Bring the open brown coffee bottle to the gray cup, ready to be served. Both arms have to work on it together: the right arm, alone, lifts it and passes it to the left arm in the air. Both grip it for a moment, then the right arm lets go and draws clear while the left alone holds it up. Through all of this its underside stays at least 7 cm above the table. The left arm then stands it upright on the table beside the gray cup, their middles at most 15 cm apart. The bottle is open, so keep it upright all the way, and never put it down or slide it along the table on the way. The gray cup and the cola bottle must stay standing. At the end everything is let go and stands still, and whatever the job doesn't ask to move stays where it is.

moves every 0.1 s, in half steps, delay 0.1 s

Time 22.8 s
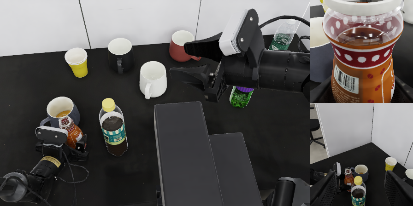C555 R509599342413529541543501590056 L442698361519547586598500479057

L502520484494502503490
L502520484494502503490
L502520484494504503490
L502520484492504501490
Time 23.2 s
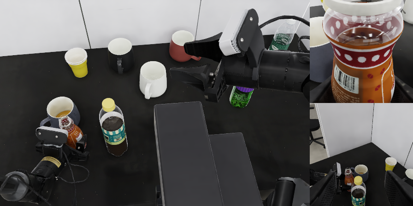C555 R509599342413529541543501590056 L442698361518546587598500479057

L502516486494502501490
L503510490
L501508494
L500504498
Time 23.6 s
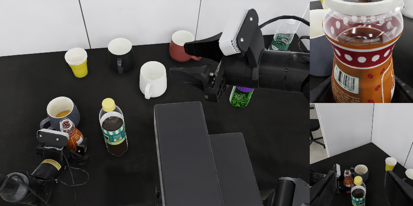C555 R509599342413529541543501590056 L442700359519549585598500478057

hold
hold
hold
L500500500500500500526
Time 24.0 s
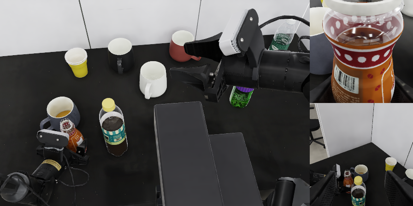C555 R509599342413529541543501590056 L442701359519549585598500478057

L500500500500500500526
L500500500500500500521
L498504498
L499506496
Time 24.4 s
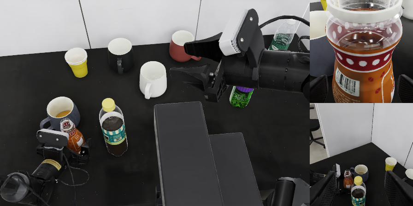C555 R509599342413529541543501590056 L442700359519548586598500478081

L498506498
L498506498
L496494483494500501500
L494480469490500503500
L486456440483500504500
L481440415479500505500
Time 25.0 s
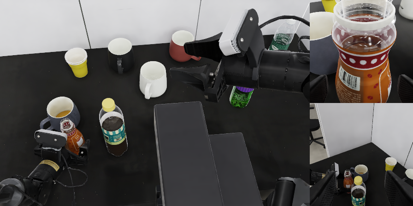C555 R509599342413529541543501590056 L442697356519549585598500478081

L479434400479502505500
L478436394481500504500
L481452415486500502500
L484464437492498503500
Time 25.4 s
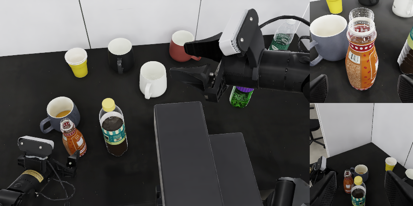C555 R509599342413529541543501590056 L439685342519556581597500477081

L490480468
L494488487
L498492498
L500492500
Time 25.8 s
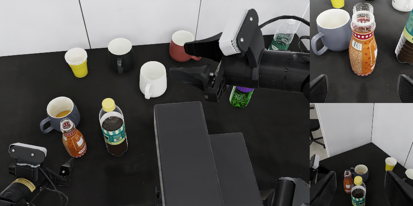C555 R509599342413529541543501590056 L437683336518559579598500478081

L500490500
L500490502
L500494502
hold
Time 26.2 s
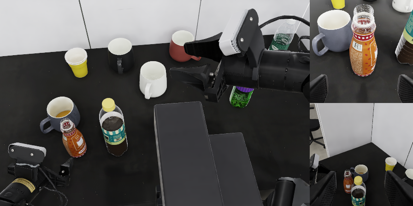C555 R509599342413529541543501590056 L437682336517558579598500478081

hold
hold
hold
hold
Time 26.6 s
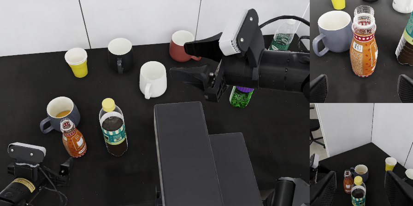C555 R509599342413529541543501590056 L437682336517558580598500478081

hold
hold
hold
hold
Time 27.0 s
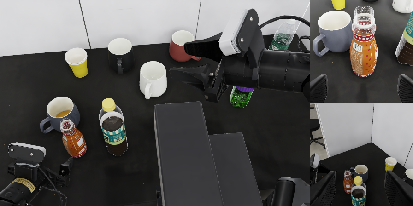C555 R509599342413529541543501590056 L437682336517558580598500478081

hold
hold
hold
hold
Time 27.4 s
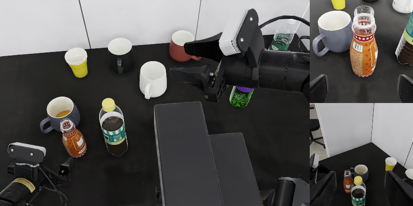C555 R509599342413529541543501590056 L437682336517558580598500478081

hold
hold
hold
hold
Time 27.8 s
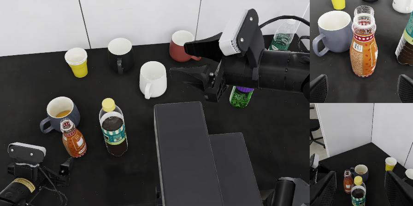C555 R509599342413529541543501590056 L437682336517558580598500478081

done
